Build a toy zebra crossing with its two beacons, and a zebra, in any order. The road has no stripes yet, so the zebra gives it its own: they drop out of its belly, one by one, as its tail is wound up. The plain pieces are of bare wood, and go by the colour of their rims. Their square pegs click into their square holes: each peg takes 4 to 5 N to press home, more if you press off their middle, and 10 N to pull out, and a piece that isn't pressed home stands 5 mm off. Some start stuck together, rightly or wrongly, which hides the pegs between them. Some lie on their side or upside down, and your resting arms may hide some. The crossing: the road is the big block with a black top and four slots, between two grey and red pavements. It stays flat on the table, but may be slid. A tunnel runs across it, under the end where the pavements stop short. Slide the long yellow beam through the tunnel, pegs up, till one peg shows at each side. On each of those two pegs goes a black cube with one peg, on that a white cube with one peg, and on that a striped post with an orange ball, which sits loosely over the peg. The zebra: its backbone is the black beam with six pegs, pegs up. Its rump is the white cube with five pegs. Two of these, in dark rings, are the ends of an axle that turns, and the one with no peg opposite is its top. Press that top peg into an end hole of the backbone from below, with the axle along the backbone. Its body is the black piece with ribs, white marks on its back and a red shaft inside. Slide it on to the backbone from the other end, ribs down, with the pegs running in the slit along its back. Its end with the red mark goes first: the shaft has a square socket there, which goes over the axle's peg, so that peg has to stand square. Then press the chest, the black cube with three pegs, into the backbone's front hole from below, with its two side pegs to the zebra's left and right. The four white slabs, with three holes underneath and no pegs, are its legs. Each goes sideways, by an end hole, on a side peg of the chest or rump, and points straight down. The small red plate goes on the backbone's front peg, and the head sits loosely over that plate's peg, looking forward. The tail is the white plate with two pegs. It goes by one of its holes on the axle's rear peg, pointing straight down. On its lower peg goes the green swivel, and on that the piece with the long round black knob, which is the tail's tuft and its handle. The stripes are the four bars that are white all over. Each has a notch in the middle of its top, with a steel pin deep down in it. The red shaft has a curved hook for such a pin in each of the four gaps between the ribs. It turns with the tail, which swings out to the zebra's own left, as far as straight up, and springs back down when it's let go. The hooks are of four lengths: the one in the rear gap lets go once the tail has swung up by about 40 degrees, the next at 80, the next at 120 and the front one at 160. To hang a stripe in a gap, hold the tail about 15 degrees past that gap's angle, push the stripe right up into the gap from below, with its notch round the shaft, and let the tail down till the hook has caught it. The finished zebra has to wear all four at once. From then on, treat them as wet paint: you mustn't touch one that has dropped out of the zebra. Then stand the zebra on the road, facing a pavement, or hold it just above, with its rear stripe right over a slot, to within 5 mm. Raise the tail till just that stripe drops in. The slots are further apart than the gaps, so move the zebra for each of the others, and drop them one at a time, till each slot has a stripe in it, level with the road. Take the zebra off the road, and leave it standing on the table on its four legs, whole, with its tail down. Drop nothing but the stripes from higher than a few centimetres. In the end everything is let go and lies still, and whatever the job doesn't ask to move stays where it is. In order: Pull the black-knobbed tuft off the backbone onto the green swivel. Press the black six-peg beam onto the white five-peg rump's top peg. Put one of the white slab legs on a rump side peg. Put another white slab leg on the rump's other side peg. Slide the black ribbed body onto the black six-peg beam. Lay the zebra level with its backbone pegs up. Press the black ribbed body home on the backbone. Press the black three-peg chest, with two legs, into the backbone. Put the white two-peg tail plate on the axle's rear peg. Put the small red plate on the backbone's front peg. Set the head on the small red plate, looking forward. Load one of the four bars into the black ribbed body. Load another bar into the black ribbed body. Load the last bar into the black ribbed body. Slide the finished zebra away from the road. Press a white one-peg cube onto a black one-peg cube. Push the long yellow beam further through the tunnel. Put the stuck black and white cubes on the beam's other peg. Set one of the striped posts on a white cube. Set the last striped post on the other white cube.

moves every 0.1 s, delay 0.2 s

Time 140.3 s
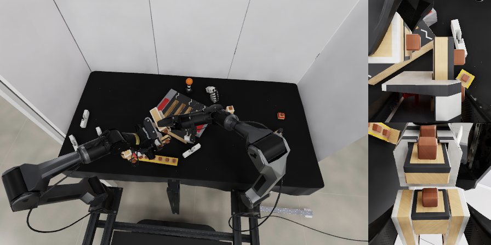C561 R481688348405531492473408472063 L478696334549578537547512412061

hold
hold
R500501500
R499502499
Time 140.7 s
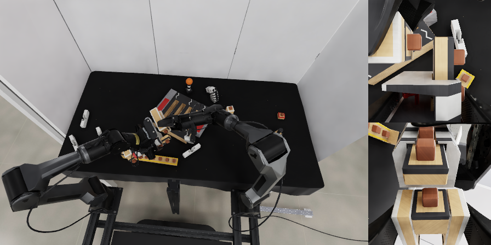C561 R481688347405531491473408472063 L478696334549578537547512412061

R499503498
R498504497
R497504497
R497503497
R497502498
R497502499
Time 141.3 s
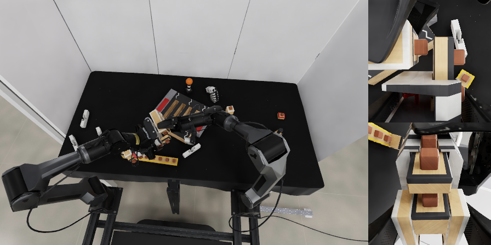C561 R481689346406531490472408473063 L478696334549578537547512412061

R498501500
R499501500
R500500500
R500500499
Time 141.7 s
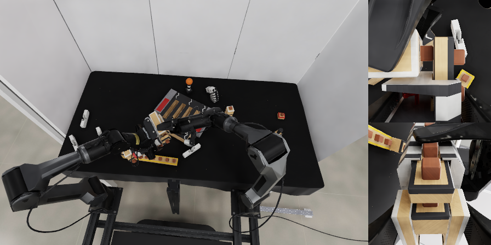C561 R481690344406531490472408473063 L478696334550578537547512412061

R500500499
R500501498
R500501497
R500501497
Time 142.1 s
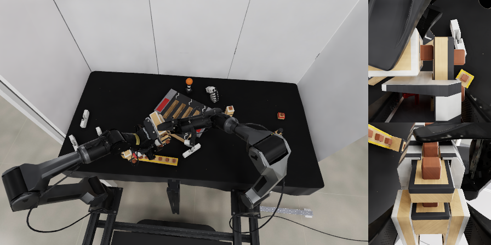C561 R481690344405531491472408473063 L478696334550578537546512412061

R499501497
R498502496
R497502496
R497502496
